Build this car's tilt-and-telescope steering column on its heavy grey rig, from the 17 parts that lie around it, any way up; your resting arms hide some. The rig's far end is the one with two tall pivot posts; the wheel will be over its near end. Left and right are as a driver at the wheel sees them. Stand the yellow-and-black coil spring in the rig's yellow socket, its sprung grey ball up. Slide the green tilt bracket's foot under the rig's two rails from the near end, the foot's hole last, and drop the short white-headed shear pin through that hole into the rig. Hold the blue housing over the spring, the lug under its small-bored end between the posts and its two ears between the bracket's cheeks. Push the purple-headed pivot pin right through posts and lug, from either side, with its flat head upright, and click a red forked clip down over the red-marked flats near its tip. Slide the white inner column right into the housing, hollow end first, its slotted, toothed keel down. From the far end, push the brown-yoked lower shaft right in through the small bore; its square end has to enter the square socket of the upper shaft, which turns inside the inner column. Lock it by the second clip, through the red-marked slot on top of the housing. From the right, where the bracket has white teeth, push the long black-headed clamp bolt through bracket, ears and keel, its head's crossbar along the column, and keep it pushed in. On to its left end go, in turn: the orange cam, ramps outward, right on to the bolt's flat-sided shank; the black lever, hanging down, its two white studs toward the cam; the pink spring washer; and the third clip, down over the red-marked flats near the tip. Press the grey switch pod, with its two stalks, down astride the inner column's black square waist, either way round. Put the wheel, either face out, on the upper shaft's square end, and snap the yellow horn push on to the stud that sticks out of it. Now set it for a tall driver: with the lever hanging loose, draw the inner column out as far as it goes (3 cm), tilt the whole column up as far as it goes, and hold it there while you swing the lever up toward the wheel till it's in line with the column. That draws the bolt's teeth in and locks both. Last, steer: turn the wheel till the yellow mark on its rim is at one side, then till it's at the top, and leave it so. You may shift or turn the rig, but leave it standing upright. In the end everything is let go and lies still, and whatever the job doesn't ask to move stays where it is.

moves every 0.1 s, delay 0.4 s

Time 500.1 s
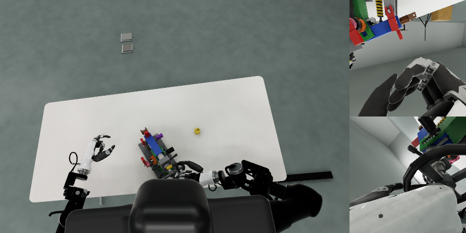C565 R498751304430508571452567444011e607715263 L425752331585501553447495585041e389737216

R498502503
R497503505
R497502506
R497501503
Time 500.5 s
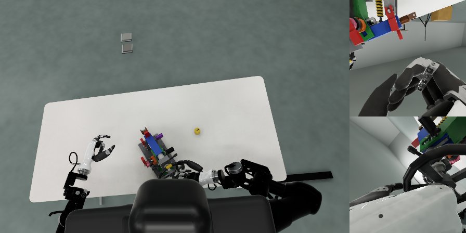C565 R498751305430508571452568444011e606715265 L425752331585501553447495585041e389737216

R498501501e499496506
R499501501e499495506
R500501503
R500501503
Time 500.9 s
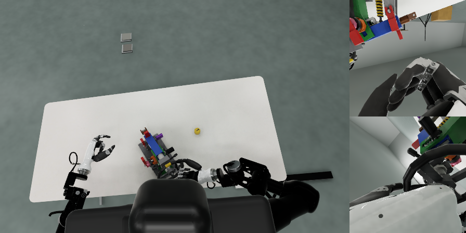C565 R496752307430508571452568444011e605715267 L425752331585501553447495585041e389737216

R499501502
hold
hold
hold
